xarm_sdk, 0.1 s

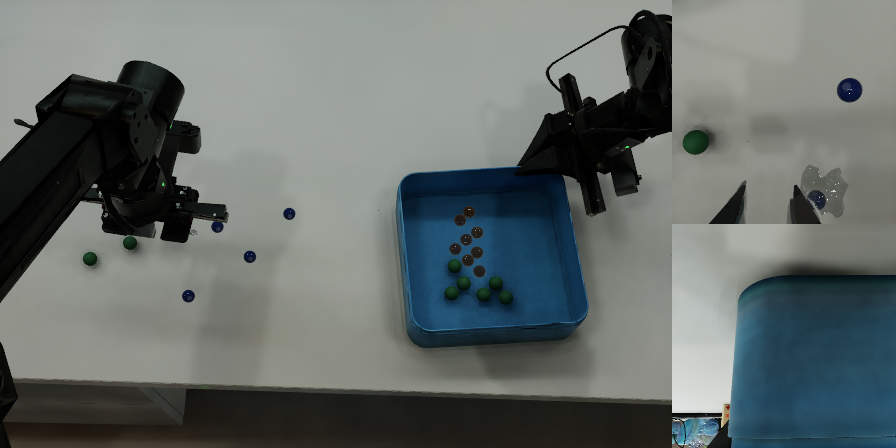R 458 -193 56, -5 66 -75, -100 -7 1, 3. L 372 217 61, -1 1 -100, -15 -99 -1, 22. Camera 26 0 872, 40 3 -91, 2 -100 -2
right.set_servo_cartesian([458.3, -192.9, 55.6, 179.3, 41.5, -86.4])
right.set_gripper_position(25)
left.set_servo_cartesian([371.7, 217.0, 60.8, -179.5, 0.4, -8.5])
left.set_gripper_position(212)

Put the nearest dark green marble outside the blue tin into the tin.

right.set_servo_cartesian([458.5, -192.9, 55.6, 179.3, 41.5, -86.4])
right.set_gripper_position(2)
left.set_servo_cartesian([375.3, 237.5, 53.3, -180.2, 0.7, -9.4])
left.set_gripper_position(206)
